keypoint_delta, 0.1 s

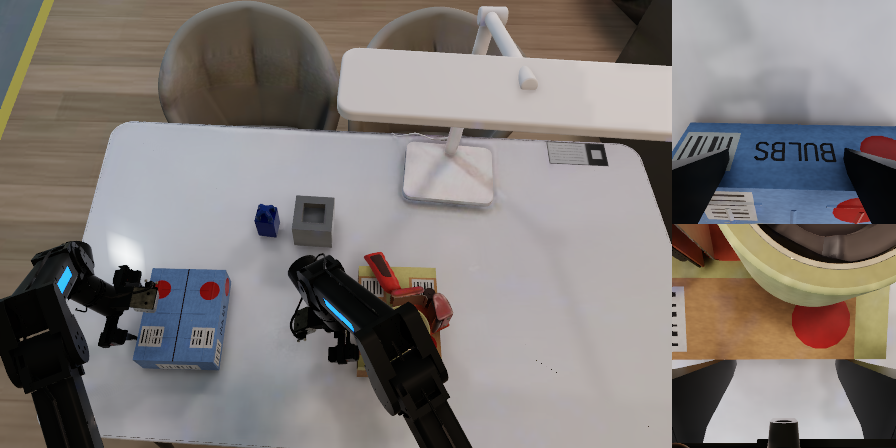R 29 1038 331, 30 95 -3, -3 -2 -100, 83. L -420 1053 366, 34 94 -4, 3 3 100, 83. Camera 1104, -1 87 49, 100 1 0

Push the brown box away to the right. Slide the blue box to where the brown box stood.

R566498503510495508509499499 L551497503500498509502502500
